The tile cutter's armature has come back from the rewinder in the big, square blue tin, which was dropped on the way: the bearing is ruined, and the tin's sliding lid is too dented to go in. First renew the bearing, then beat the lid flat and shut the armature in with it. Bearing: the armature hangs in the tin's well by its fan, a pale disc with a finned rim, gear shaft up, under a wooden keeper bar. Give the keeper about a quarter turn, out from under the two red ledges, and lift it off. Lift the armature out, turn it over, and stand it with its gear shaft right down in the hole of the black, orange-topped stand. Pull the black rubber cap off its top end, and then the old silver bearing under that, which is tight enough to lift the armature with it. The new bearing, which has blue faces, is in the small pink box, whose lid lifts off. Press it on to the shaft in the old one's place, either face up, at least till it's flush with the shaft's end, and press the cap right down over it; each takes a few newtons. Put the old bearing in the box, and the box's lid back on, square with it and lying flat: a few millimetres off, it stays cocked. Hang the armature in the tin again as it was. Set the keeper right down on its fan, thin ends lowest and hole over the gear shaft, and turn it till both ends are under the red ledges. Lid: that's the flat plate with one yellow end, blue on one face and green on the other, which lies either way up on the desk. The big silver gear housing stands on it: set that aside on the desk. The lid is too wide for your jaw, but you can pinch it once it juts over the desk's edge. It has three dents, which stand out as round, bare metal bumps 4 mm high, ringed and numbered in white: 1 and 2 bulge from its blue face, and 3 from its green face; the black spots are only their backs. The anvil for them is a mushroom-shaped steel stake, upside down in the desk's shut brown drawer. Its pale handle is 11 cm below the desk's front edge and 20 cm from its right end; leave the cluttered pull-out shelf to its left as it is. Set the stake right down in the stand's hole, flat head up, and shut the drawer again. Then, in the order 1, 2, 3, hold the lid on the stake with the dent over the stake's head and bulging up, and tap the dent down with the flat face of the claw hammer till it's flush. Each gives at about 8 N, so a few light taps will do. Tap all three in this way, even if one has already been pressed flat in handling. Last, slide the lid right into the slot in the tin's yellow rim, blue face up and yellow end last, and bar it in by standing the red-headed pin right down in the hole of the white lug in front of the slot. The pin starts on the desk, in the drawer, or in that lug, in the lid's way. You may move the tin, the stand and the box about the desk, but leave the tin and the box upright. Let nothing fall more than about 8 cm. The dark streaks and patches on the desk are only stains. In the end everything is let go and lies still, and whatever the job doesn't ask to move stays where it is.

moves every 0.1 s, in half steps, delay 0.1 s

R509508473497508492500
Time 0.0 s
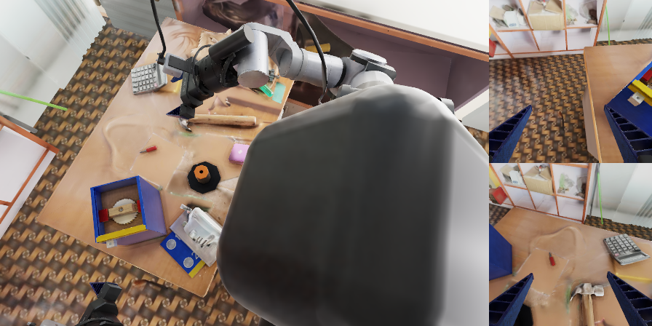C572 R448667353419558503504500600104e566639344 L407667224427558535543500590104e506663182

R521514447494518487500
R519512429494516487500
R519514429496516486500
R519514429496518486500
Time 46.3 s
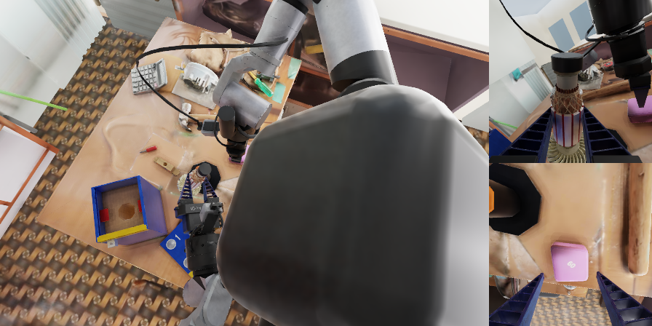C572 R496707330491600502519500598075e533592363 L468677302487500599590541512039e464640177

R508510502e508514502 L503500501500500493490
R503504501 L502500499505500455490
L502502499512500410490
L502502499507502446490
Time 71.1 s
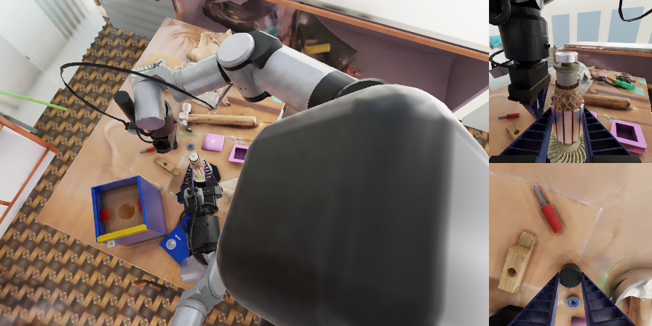C572 R440721338490599501512500599031e502620339 L466688314487500599599500513039e467645192

R501506502500500500519
R500502500500500500515
hold
hold
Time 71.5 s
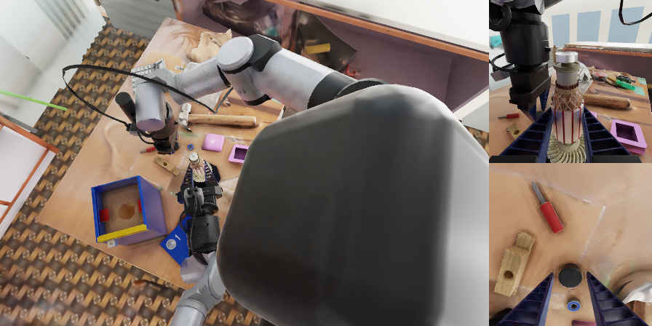C572 R440722339490599501512500599048e502621339 L466688314487500599599500513039e467645192

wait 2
R502476499
R502450499
R497462502
R496488498
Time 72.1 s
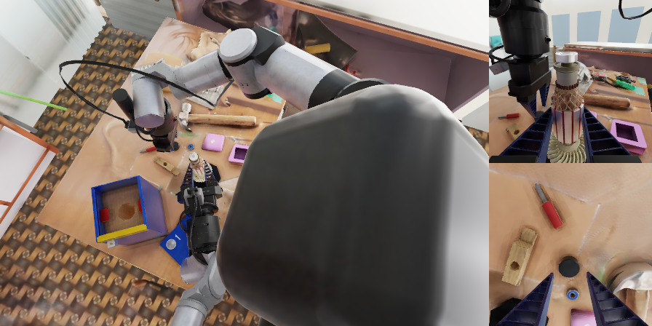C572 R440715339490599501512500599048e503618342 L466688314487500599599500513039e467645192

hold
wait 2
R507456493500500500493
R514410484500500500493
R510390482
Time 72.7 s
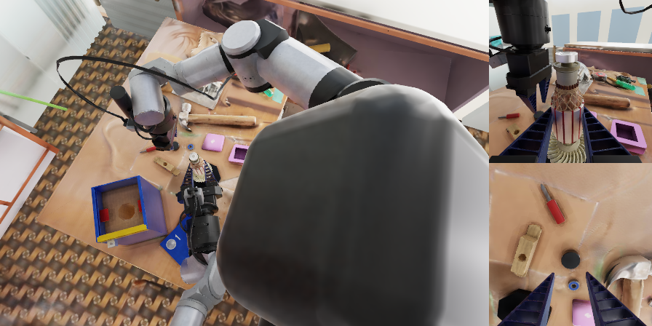C572 R442707338491600502513500599042e505613345 L466688314487500599599500513039e467645192

R510390478
R513390480
R511390479
R516394476e514462515
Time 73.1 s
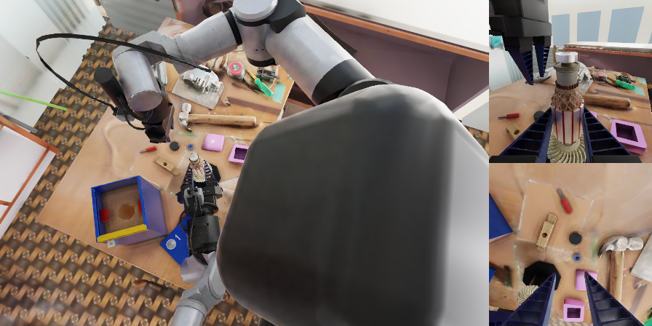C572 R446682333491600501513500599042e509602352 L466688314487500599599500513039e467645192

R518396472e513466513
R529418463
R535438457
R545468451
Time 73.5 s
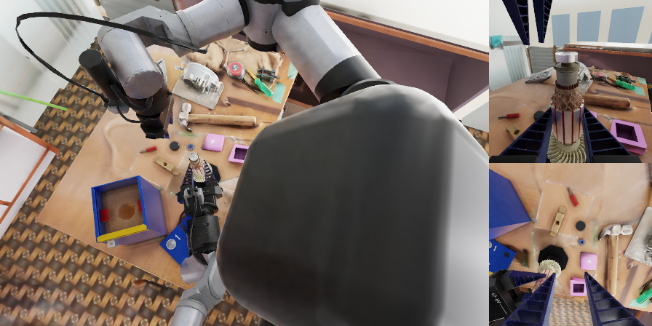C572 R452667326490600501513500599042e511596354 L466688314487500599599500513039e467645192

R543486452
R538496459
R531500466
R527502471
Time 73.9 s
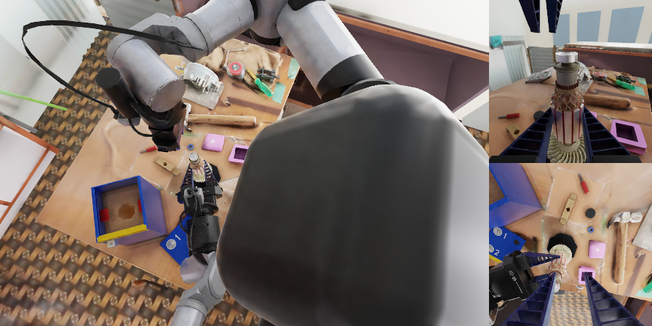C572 R460666317490599501512500599042e513594355 L466688314487500599599500513039e467645192

R523504476
R517504482e501488502
R515502486e500486500
R513500490
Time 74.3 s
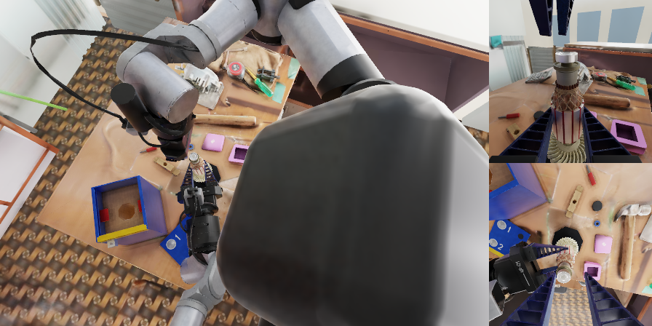C572 R464666313490599501512500599042e514594356 L466688314487500599599500513039e467645192

R511502491
R509502492
R509502492
R509502492
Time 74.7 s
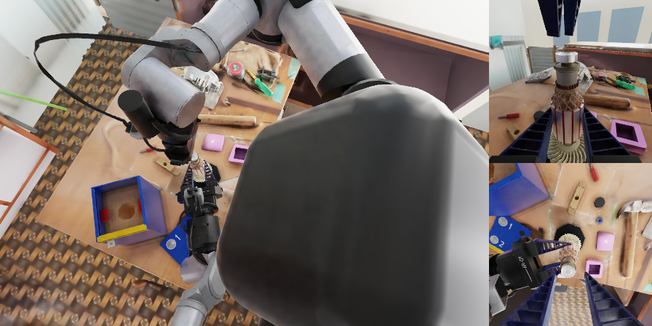C572 R466666311490599501512500599042e514593356 L466688314487500599599500513039e467645192

R506502494
hold
hold
hold
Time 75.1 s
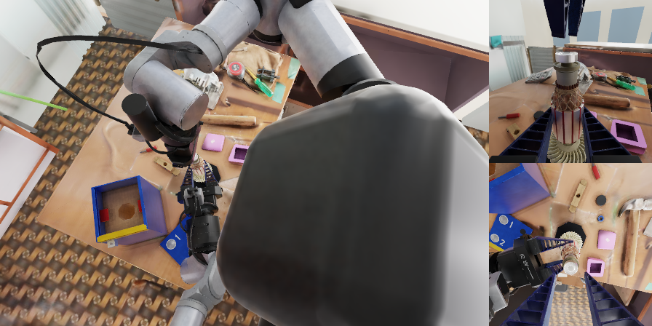C572 R467666310490599501512500599042e514593356 L466688314487500599599500513039e467645192

hold
R500512500
R500522500
R504528500
R503526501
R503516501
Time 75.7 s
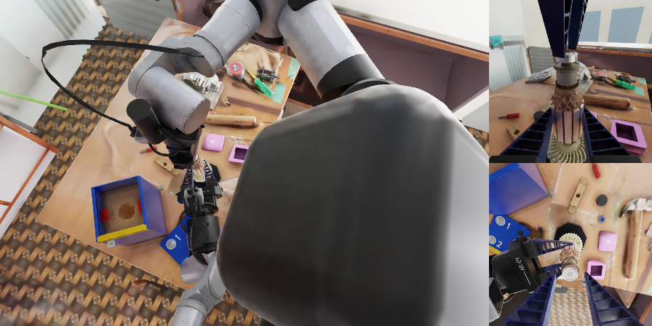C572 R467671311489599501512500599042e514595356 L466688314487500599599500513039e467645192

R502504499
R499500498500500500460
R500500500500500500460
R500500500500500500474
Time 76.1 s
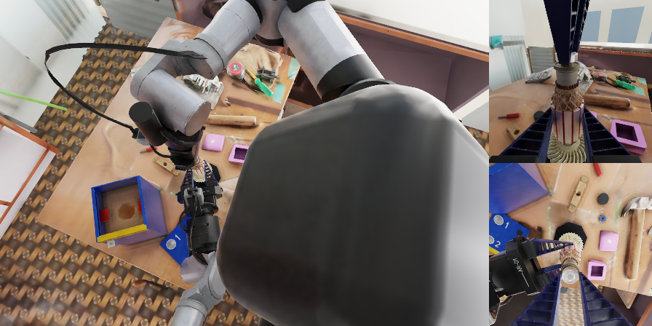C572 R467672310490599501512500599020e514595356 L466688314487500599599500513039e467645192

R500500500500500500482
R500500500500500500482
R500500500500500500482
R500466500
R500432500
R496448500
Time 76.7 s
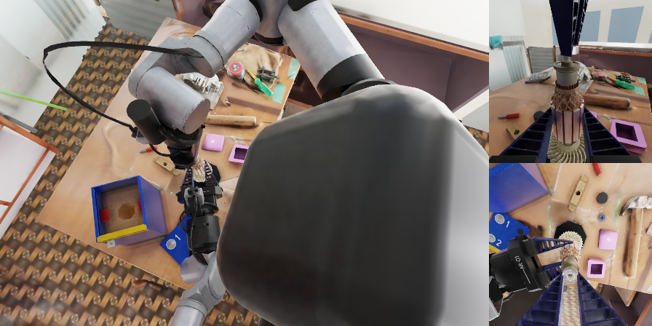C572 R468666310491600501512500599020e514594356 L466688314487500599599500513039e467645192

R494484501
hold
hold
R524508516500514500490
R550516530500526500490
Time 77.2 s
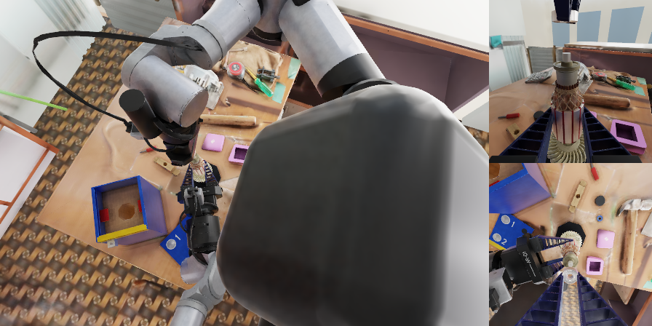C572 R469664312490599501517500599020e516591357 L466688314487500599599500513039e467645192

R544514525502520499490
R541514524500518500490
R551518532500524500490
R543514527502520499490
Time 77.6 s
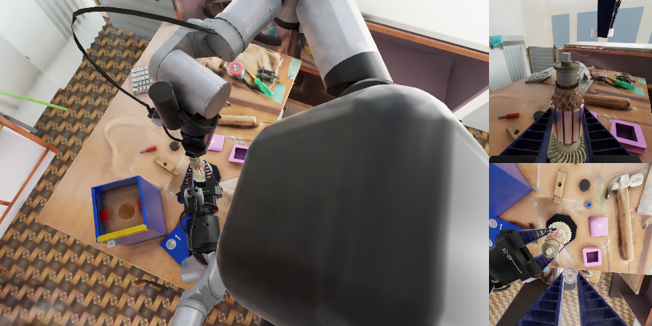C572 R479668318491599504534500594020e526590361 L466688314487500599599499513039e467645192

R540522522500520500490
R547532527498526501490
R540526522499520498490
R531536516501518497490
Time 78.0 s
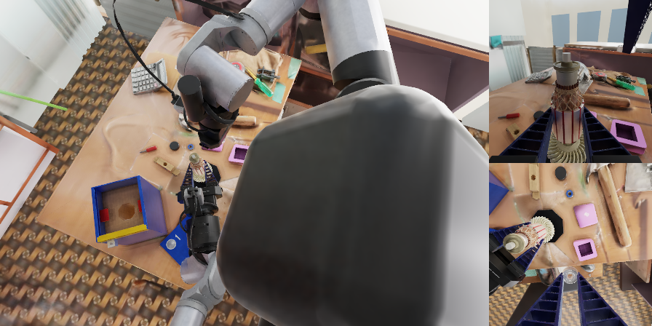C572 R487672323491599505548500588020e535588363 L466688314487500599599499513039e467645192

R529552517500524500490
R533548515499520498490
R526552512501518497490
R520564509500520500490
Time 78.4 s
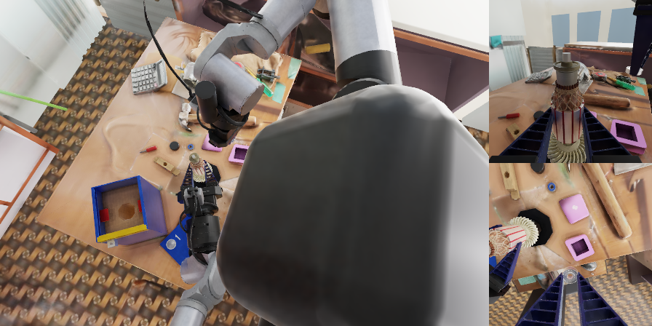C572 R491682326491599507561500579020e539590364 L466688314487500599599499513039e467645192

R520566506499520498490
R519566507499520498490
R515566505499520498490
R517562504501518497490e505546497
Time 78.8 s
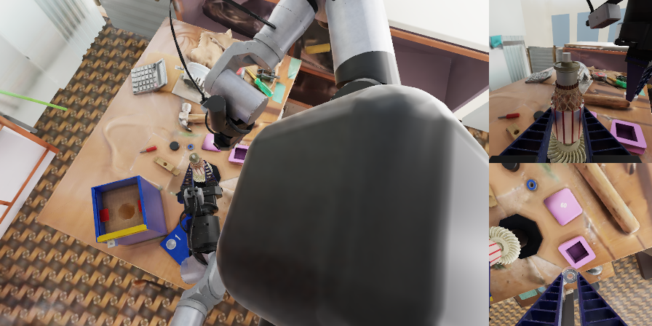C572 R494696328492599508572500569020e540596364 L466688314487500599599499513039e467645192

R509538504499510498490e506532499
R507530503499508498490
R503530505500510500490
R507530500500510500490
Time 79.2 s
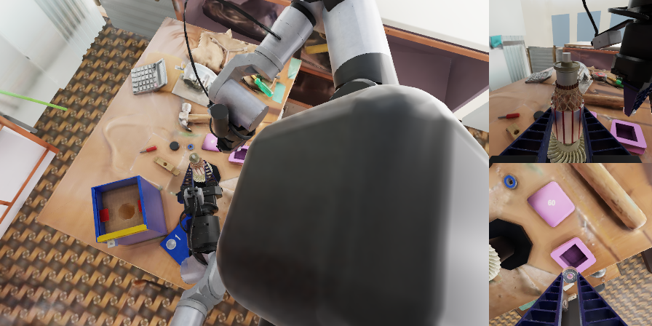C572 R496704329494599508577500564020e541602364 L466688314487500599599499513039e467645192

R507526503500508500490
R506522501
R504516502500504500490
R504514500500506500490
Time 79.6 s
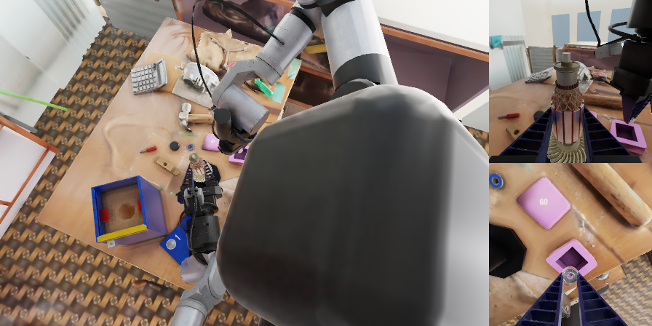C572 R496708329494599508580500560020e541605363 L466688314487500599599499513039e467645192

R503514501
R504516500499504498490
R503514501
R503508501
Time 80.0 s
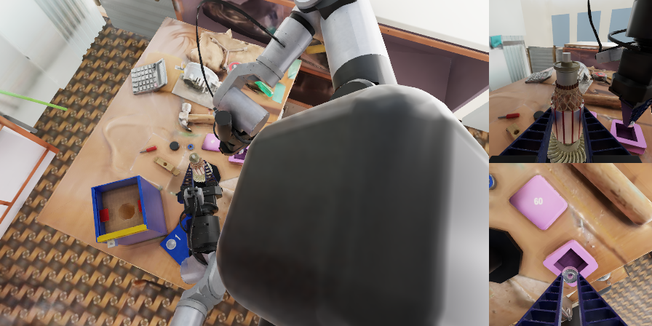C572 R497711329494600508581500558020e541606363 L466688314487500599599499513039e467645192

hold
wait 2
R500512500
R500522500500502500490
R502528499
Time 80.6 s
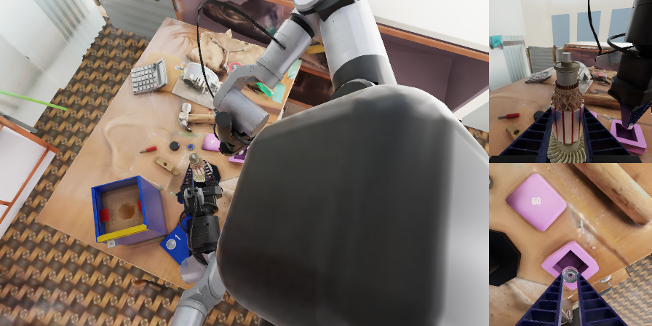C572 R497713329494599508582500558020e541608363 L466688314487500599599499513039e467645192

R502526499
R503526501
R501526502
R502516499500502500514
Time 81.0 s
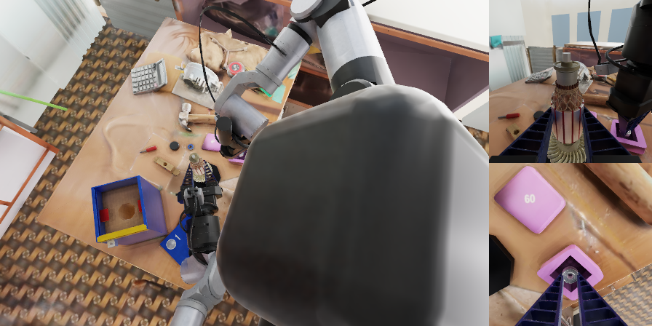C572 R497719329494599508582500557020e540611362 L466688314487500599599499513039e467645192

R502504499500502500508
R500500500500500500506
hold
hold
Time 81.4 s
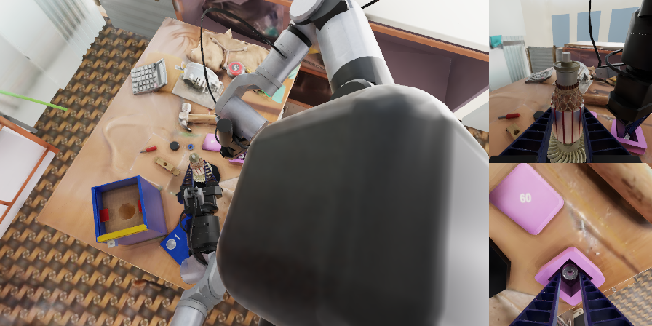C572 R497719329494599508582500557028e540611362 L466688314487500599599499513039e467645192

hold
R500470500
R500440500
R494456501
R494486499
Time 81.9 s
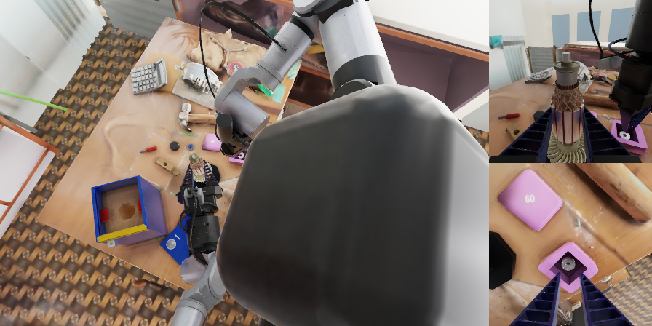C572 R497712329494599508582500557028e541608363 L466688314487500599599499513039e467645192

hold
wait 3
R470500505500484500509
R441500511500468500509
R428500517501464502505
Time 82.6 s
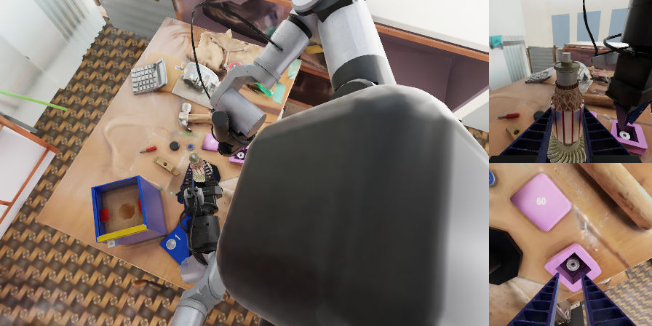C572 R492712330494600507575500567036e538608362 L466688314487500599599499513039e467645192

R429502518501466502500
R431504517501466502500
R431506517503464501500
R431508517502464499500
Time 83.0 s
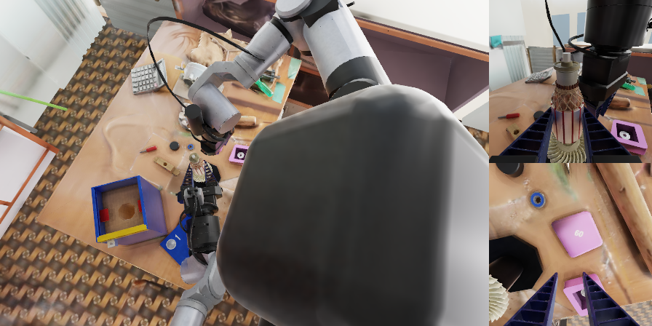C572 R477712333491599506553500585036e529610360 L466688314487500599599499513039e467645192

R431508517500464500500
R436506519501468502500
R446504515501476502500e472520482
R457504510500480500500e475520483
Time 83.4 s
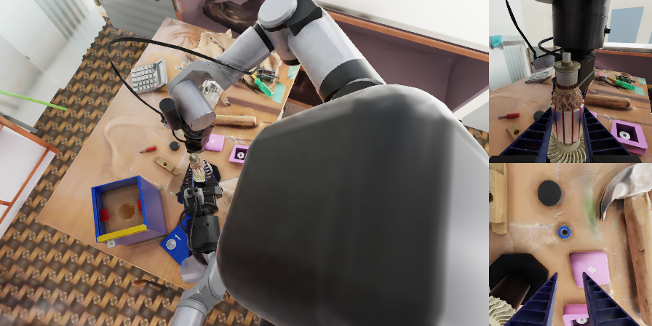C572 R465714336490599504531500595036e522613356 L466688314487500599599499513039e467645192

R475504506500490500500
R478502507500492500500
R478502507500488500500
R478500507500490500500
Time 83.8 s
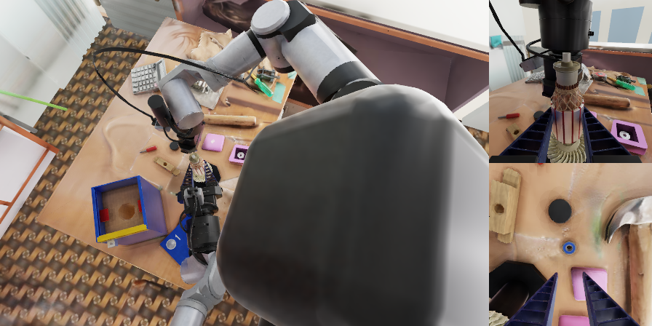C572 R460714337490600502522500598036e518615354 L466688314487500599599499513039e467645192

R482500504500492500500
R483502503501492502500
R486502504500492500500
R486502504500492500500
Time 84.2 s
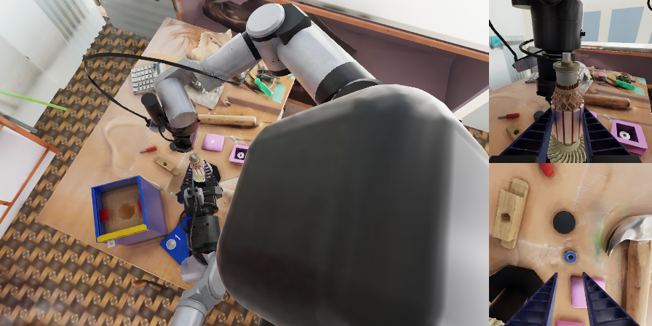C572 R457715337490599501516500599036e516616353 L466688314487500599599499513039e467645192

R484500505500494500500
R489500502
R495500503
hold
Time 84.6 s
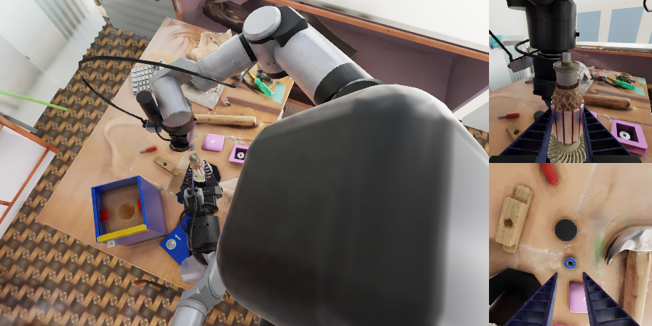C572 R455715338490600501513500599036e514616351 L466688314487500599599499513039e467645192

hold
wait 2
R499516498
R499532498
R503540501
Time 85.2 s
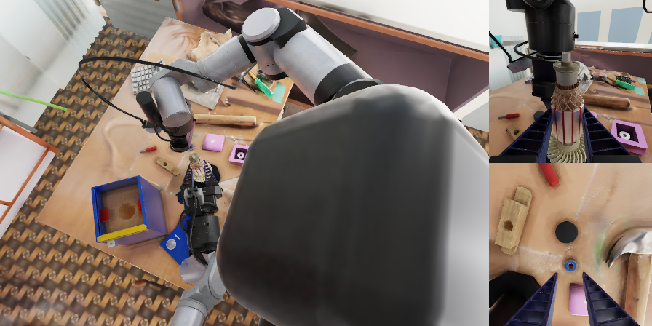C572 R454717337490599501513501599036e514617351 L466688314487500599599499513039e467645192

R504536502
R502524503
R502512503
R502504503
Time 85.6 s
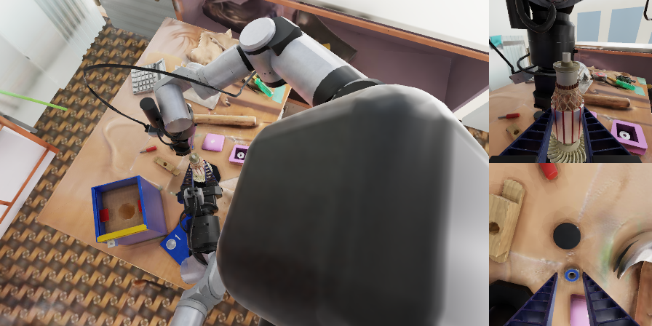C572 R454722338490599501513501599036e513620349 L466688314487500599599499513039e467645192

R503502501503498501464
R503502501503498501464
R503502501500500500479
R503502501500500500480
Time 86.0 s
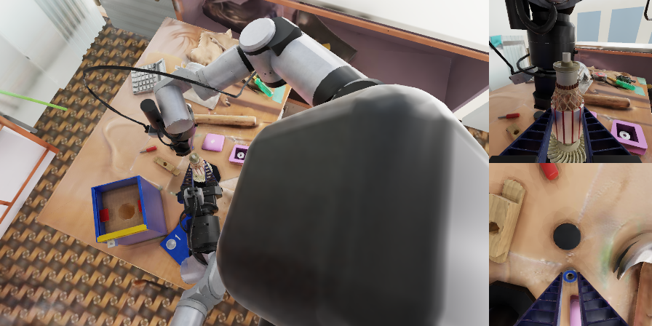C572 R454722337490599502513500599021e513620349 L466688314487500599599499513039e467645192

R503502501500500500480
R503502501500500500480
R503482501
R503460501
R496468500
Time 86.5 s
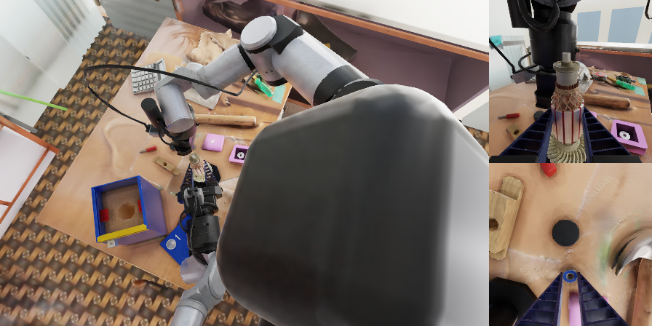C572 R456719338491600502513499599021e514619350 L466688314487500599599499513039e467645192

R491486496
R496496498
R496496498
R496496498
R496496498
R496496498
hold
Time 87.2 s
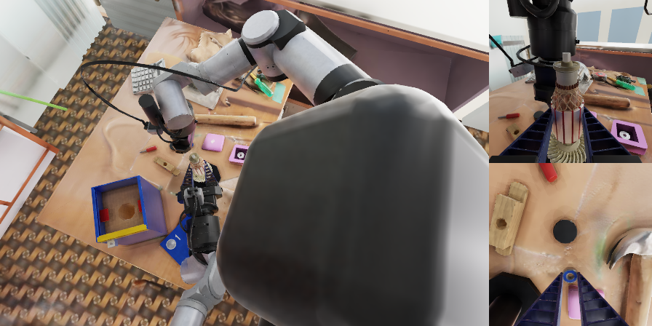C572 R454718338490599502512500599021e514616351 L466688314487500599599499513039e467645192

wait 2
R503456493
R506412487
R500392486
R504394483
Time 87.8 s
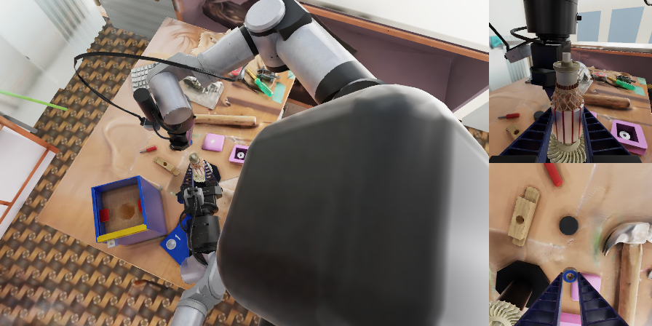C572 R456703336490600502513500599021e516610354 L466688314487500599599499513039e467645192

R502394485
R502394485
R502394485
R504394483e503468505
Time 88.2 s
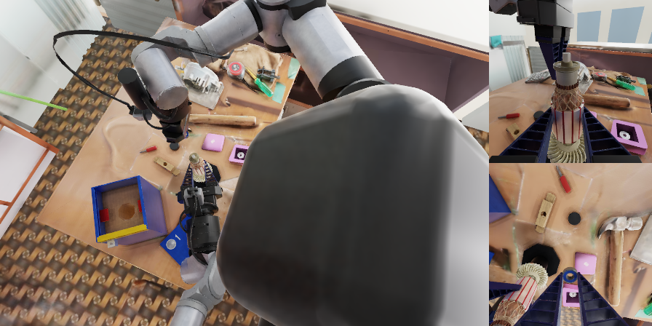C572 R457678332490600502513500599021e517599357 L466688314487500599599499513039e467645192

R507402474e501472502
R512412467
R517440459
R518464453
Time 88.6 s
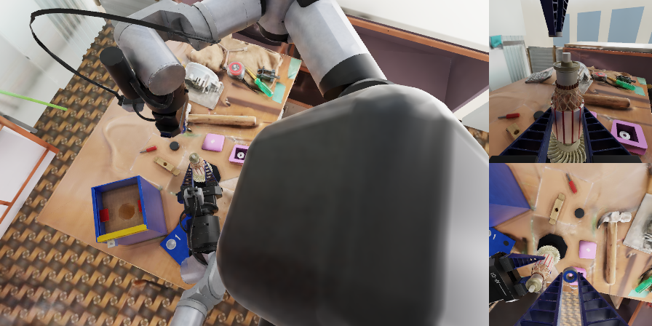C572 R459663326489599501513500599021e517594357 L466688314487500599599499513039e467645192

R524490447
R520504450
R520510457
R517508466e490490495
